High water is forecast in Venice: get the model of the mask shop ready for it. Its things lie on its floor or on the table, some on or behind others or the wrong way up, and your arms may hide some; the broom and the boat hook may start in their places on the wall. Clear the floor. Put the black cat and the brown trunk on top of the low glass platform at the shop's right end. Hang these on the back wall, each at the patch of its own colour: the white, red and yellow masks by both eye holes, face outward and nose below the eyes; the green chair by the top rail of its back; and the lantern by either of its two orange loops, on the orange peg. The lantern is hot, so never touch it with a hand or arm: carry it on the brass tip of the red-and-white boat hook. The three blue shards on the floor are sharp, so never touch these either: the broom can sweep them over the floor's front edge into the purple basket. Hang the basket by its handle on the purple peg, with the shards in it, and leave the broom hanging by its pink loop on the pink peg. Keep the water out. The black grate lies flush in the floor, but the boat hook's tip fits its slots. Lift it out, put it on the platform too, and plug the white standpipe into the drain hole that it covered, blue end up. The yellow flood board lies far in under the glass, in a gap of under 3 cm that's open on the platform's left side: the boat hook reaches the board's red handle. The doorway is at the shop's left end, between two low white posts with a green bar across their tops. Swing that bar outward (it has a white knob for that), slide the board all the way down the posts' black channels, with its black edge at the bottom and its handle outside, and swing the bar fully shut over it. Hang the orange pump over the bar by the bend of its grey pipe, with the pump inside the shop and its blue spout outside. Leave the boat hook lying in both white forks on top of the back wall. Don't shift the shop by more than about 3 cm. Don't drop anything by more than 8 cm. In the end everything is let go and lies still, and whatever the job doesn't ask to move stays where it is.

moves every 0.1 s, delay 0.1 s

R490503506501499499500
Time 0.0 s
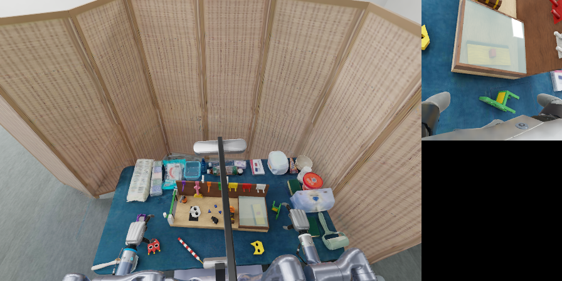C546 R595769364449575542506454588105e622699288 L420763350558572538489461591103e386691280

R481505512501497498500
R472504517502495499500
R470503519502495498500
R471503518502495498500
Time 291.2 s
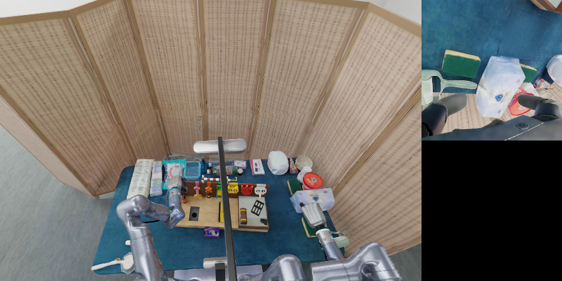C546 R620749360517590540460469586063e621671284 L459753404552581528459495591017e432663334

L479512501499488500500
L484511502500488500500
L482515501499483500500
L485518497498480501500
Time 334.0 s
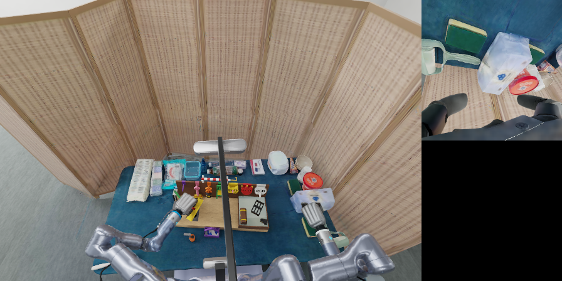C546 R625748361539582542452479585062e621672291 L469763378531594511550474583011e398687315

L463481515494496488493
L464484516493496489493
L475490512496497494493
L474493514496497494493
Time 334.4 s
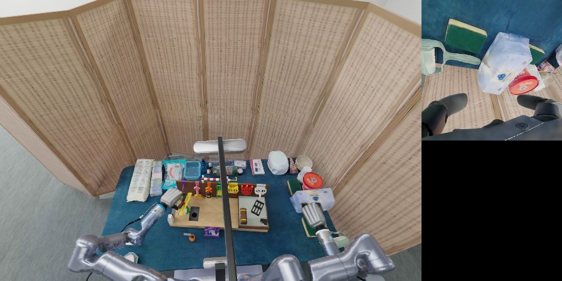C546 R625748361539582542452479585062e621672291 L456755382549587504539473588011e392678304

L474491514492497487493
L465497520492496489493
L467502519492496490493
L472511517491496490493
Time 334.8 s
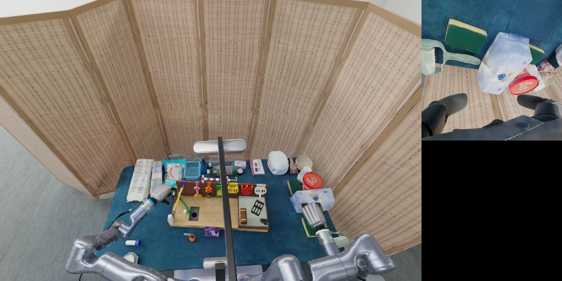C546 R625748361539582542452479585062e621672291 L446753387566575497530478593011e392678304

L476518515490495489493
L481527512489495490493
L485529509491495492493
L491522505494496495493
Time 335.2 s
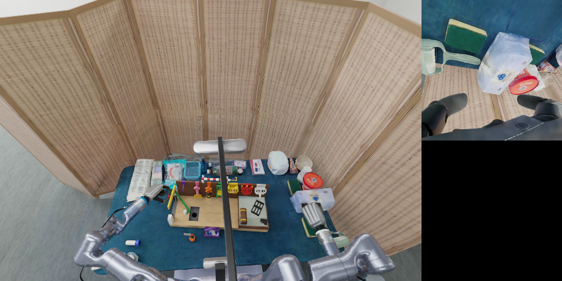C546 R625748361539582542452479585062e621672291 L437760392579561492519488597011e394684310

L495518502495497496493
L497517502496497496493
L497517501496497497493
L498513501496497497493
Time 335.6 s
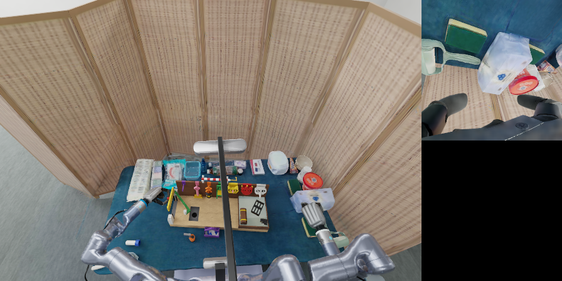C546 R625748361539582542452479585062e621672291 L435768393583555492513494599011e396691312

L498508501498498498493
L499507501498499498493
L499506501498498498493
L499507500
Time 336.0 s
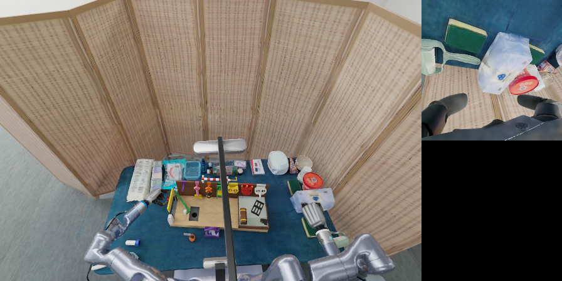C546 R625748361539582542452479585062e621672291 L434772394585552493510497599011e396695313

L500507500498498498493
L500507500498498498493
L499505501
L499502501
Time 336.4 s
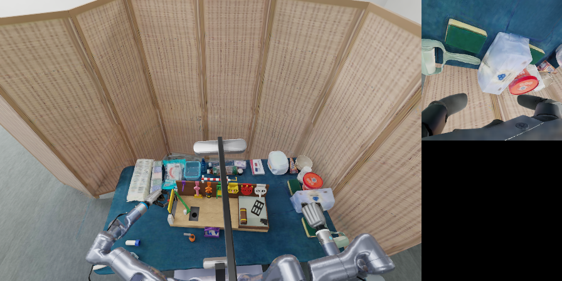C546 R625748361539582542452479585062e621672291 L435775393586550493508499600011e397696314

hold
hold
hold
L500502500499500500493
L500505500498500501493
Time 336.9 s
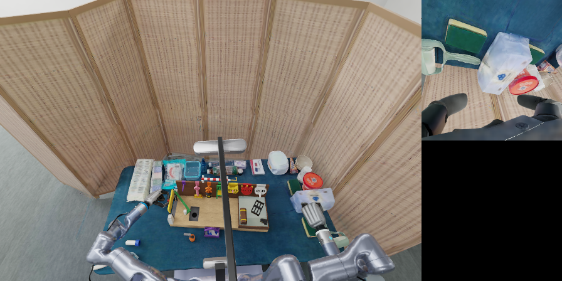C546 R625748361539582542452479585062e621672291 L434775394586550493508500600011e397697314

L500507500
L501507500
L501508500
L500508500
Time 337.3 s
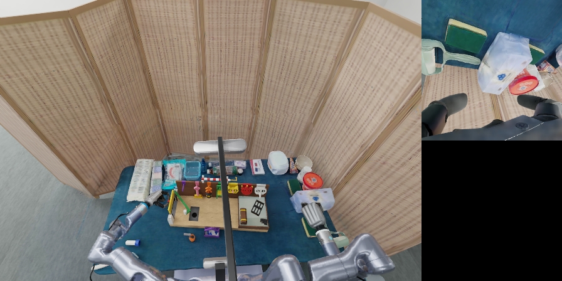C546 R625748361539582542452479585062e621672291 L434778394586551493508501600011e398698314

L500508499
L500508499
L500511499
L500514499
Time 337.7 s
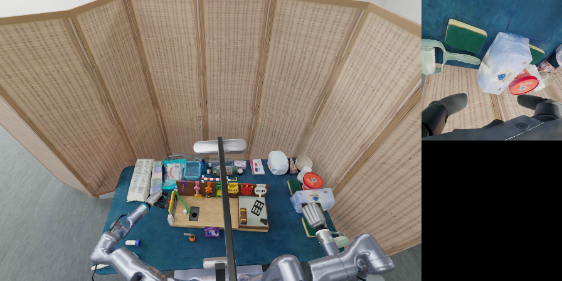C546 R625748361539582542452479585062e621672291 L434781394586551493508501600011e399702315

L500515499
L500515499
L500515499
L500514499
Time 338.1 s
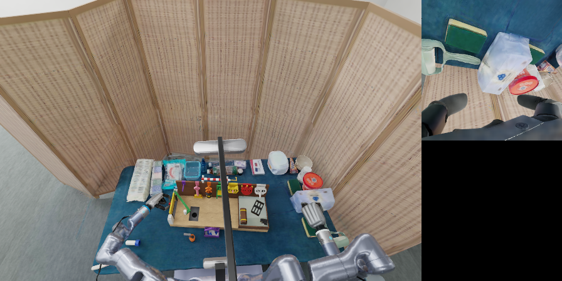C546 R625748361539582542452479585062e621672291 L434787394586551493508501600011e401707315

L500510499
L500508499
L500507500
L500508499
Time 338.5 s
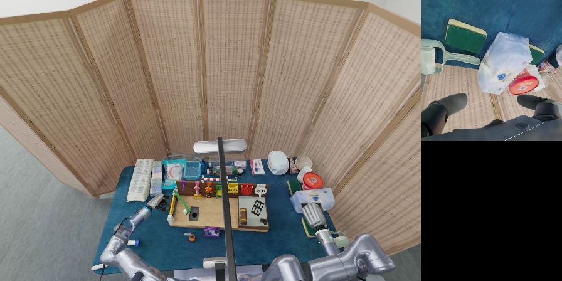C546 R625748361539582542452479585062e621672291 L434790394586551493508501600011e403712316

L500506499
L500506499
L500507499
L500506499
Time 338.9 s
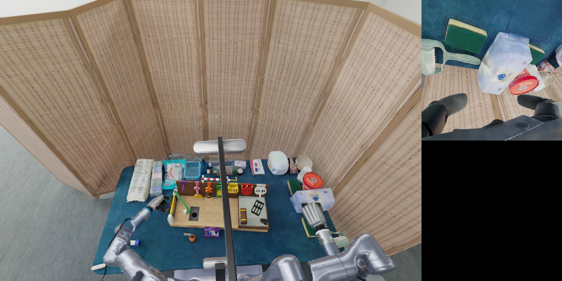C546 R625748361539582542452479585062e621672291 L434793394586551493508501600011e405715316

L500502499
hold
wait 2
L500500499499500500516
L500500500499500500516
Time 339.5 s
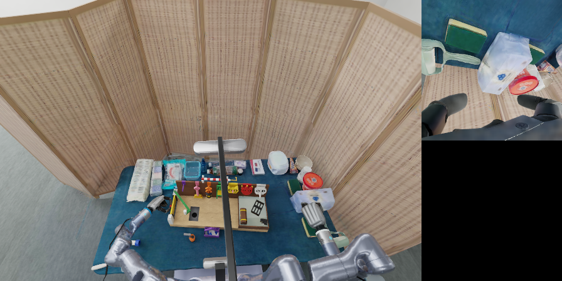C546 R625748361539582542452479585062e621672291 L434794394586551493508501600011e405716316

L500501500500500500511
hold
hold
hold
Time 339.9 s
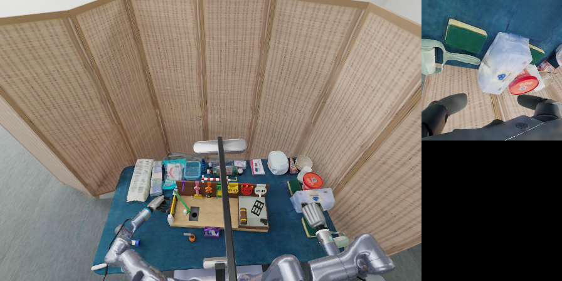C546 R625748361539582542452479585062e621672291 L434794394586551492508502600016e405715316

L495491501
L490482502
L490476502502501503500
L494476501503502506500
L505472499505504509500
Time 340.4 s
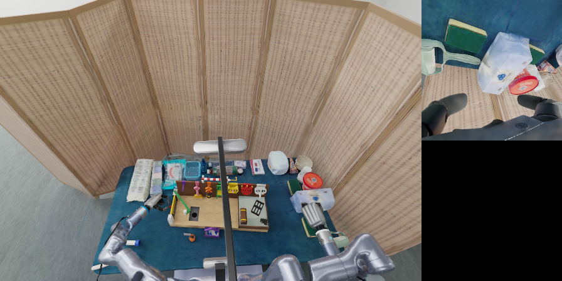C546 R625748361539582542452479585062e621672291 L431789394584553492509501600016e402710316

L514469497507505512500
L524469494507506512500
L527472492507506512500
L528478490507506512500
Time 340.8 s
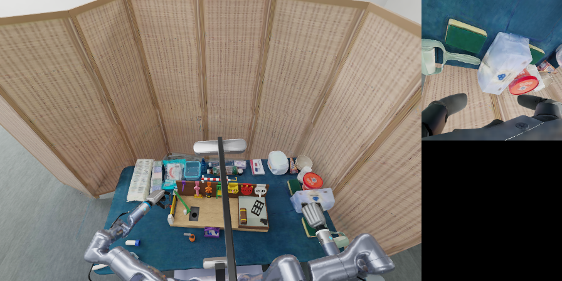C546 R625748361539582542452479585062e621672291 L435778393571570492517494598016e397693314

L527482490507506512500
L526486489507506512500
L524489489507506512500
L522494488506507511506
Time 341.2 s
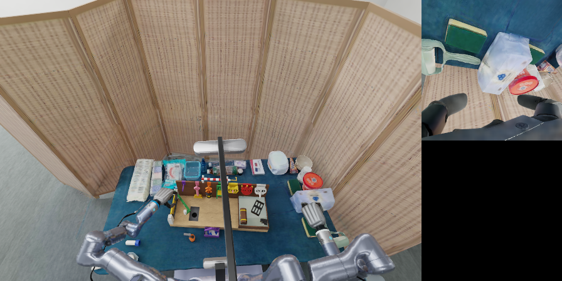C546 R625748361539582542452479585062e621672291 L445770390550587496530487594016e394684310

L521496488506507512506
L517499489507507513507
L516501488507507512506e505498508
L512503488507507513507
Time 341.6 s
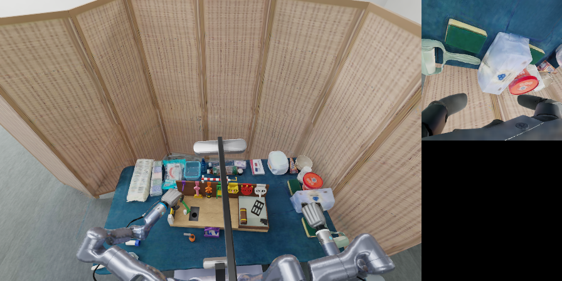C546 R625748361539582542452479585062e621672291 L451769386533594500542485590021e396681312

L513504488507507512505
L511505488507507513506
L510505488507507513505
L509504488507508512505
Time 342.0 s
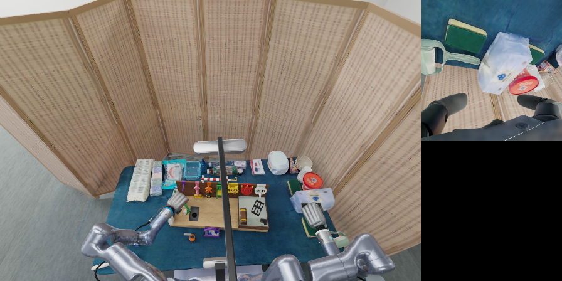C546 R625748361539582542452479585062e621672291 L455771382509599511556486582026e399682316

L508504489508508512505
L507503490508507513500
L508502490507507512500
L506501493503504507500
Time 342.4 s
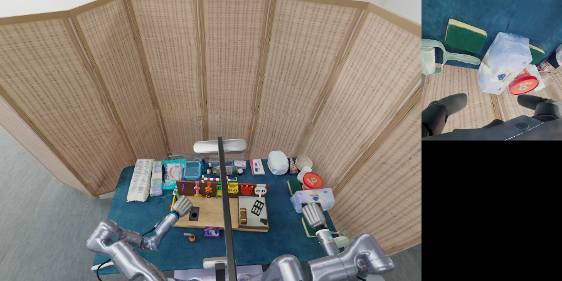C546 R625748361539582542452479585062e621672291 L458772379490597522568490573028e401685320

L504501494503504507500
L504499495507506510500
L506500494505505507500
L506501496504504506500
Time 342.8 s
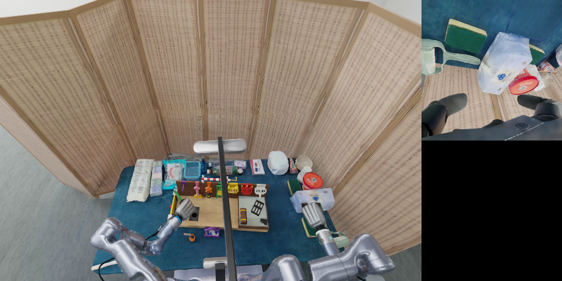C546 R625748361539582542452479585062e621672291 L459771377479593531574495567028e404686323

L504500498505505509500
L503503498504505508500
L501505500503504506500
L500504501502502503500
